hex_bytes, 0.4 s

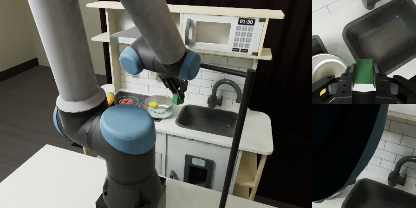R 85 411 800, 32 93 19, 64 -6 -77, 25. Camera 520, 0 49 87, 100 -1 0

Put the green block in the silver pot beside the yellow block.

7CF6E67F484F89B803FFF
